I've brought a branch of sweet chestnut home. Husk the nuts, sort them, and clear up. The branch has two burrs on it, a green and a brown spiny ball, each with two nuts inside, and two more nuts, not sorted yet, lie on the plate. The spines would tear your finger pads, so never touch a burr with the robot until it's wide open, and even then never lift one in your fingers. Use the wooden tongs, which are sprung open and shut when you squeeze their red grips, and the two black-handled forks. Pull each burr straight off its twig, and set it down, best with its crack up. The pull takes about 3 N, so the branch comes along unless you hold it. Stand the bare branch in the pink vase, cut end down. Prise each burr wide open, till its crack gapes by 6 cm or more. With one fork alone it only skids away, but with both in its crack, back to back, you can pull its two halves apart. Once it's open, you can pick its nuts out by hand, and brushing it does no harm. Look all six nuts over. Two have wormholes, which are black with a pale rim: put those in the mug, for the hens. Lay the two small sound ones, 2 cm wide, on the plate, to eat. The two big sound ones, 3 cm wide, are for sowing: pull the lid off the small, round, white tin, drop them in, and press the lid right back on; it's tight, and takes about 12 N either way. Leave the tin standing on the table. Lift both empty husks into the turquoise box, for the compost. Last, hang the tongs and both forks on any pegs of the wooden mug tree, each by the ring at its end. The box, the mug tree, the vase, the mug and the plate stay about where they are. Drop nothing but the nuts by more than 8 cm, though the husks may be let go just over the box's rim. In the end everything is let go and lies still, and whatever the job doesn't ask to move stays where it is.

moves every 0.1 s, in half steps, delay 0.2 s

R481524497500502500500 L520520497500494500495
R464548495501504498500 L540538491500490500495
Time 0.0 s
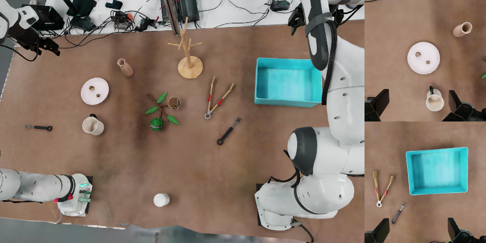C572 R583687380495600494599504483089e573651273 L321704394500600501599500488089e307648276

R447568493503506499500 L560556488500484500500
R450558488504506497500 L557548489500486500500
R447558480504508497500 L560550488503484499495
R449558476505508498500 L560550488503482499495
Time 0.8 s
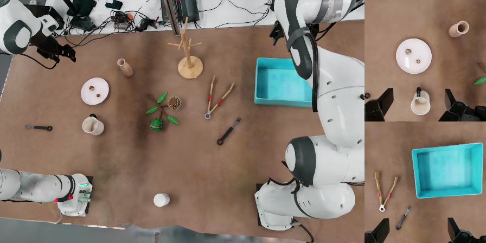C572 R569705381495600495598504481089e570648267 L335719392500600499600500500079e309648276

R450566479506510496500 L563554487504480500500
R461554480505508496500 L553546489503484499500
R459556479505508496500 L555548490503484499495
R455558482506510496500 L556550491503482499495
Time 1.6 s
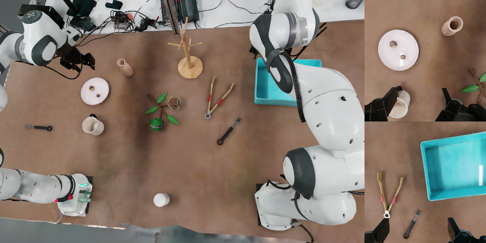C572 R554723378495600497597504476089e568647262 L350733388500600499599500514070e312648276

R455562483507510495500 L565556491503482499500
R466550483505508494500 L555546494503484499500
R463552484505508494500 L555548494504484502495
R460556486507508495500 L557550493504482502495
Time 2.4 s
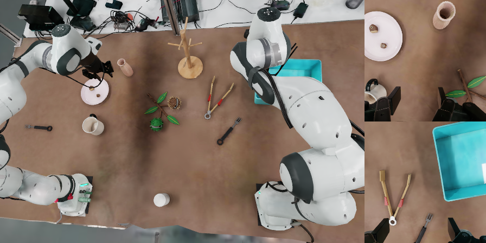C572 R538743375497600499595503470089e565647262 L368750384501600498595500530060e317650281

R453570496505508496500 L560556497505482503500
R462560499505508496500 L551548497505486503500
R460562500505508496500 L554550496504484502500
R457564500505508496500 L557550498504482500500
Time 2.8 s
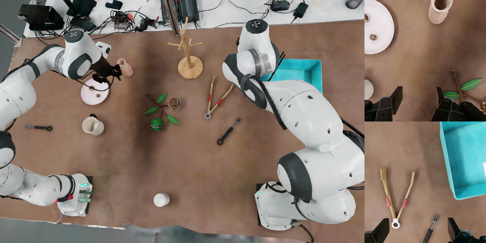C572 R532751373497600500595503468089e564647263 L375756382500600498593500537055e319652284

R449570499505508494500 L562556498504482500500
R458558499505508496500 L552546500505486503500
R455560500505508496500 L555548499505486503491
R455562500505508496500 L559550499504484502491
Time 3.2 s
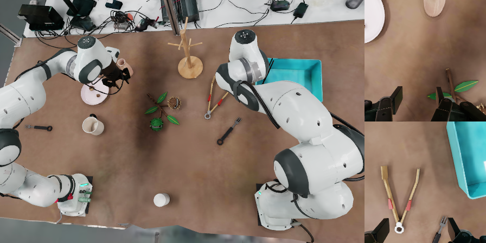C572 R525761372498600501594502466089e562649267 L383764380501600498590500544055e322654288

R451570499505508496500 L568554499504482500493
R459558501505508496500 L556544504504484500500
R455562500505508496500 L560546506504484500495
R453564500506508496500 L563548508504482500495
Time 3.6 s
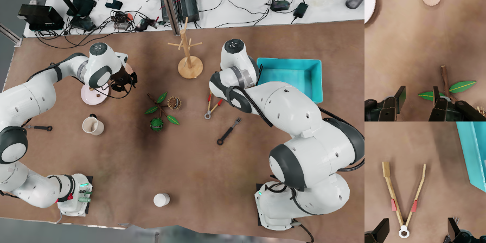C572 R517772371500600502593501463089e559651272 L392773377501600498586501551046e326657291

R448570500506508496500 L571552507504482502500
R457558500504506497500 L561544509504486502500
R459564501504506497500 L558550510504486502500
R461566505504506497500 L553554511506486501500
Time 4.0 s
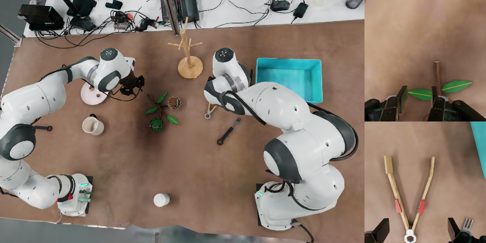C572 R510780370501600503592501460089e557653276 L399780376501600498582501557041e330661294

R462568508505508498500 L549556514506486501500
R469556509504506497500 L540548514506490501500
R478552511504504497500 L529544517504492500500
R487542516504504497500 L521538520506494501500
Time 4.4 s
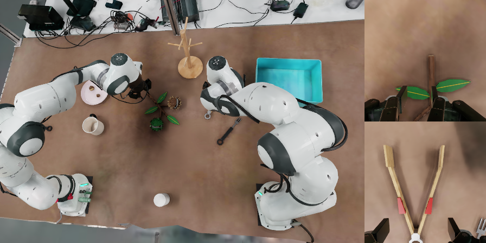C572 R505790369501600504591501459089e554657281 L406788374501600498579501562041e334665298

R494536521505504498500 L514532521506496501500
R495532522505504498500 L512528520506496501500
R496528521 L511522517506498501500
R497524519 L511518517506498501500
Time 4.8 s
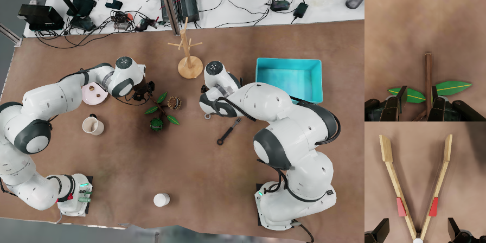C572 R503797368501600504591501458089e552660285 L408795374501600497577501563041e337668301

R495520518 L511516517506498501500
R495518518 L511516517505498503500
R496518521 L511516517505498503500
R497516519 L511514517506498501500
